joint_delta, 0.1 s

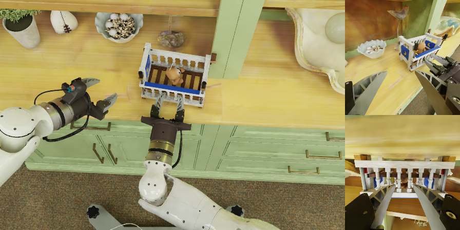R joints -66 -81 20 -72 -152 15 70, 570 -22 66, 98 -18 -3, 18 98 0, 38. L joints 32 -21 -12 -99 -71 14 -12, 561 166 140, 67 -56 -49, -64 -77 -1, 61. Camera 85 -26 1048, 40 0 -92, 0 -100 0

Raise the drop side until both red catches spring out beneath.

R505497504509504502493502 L500500500500500500500501
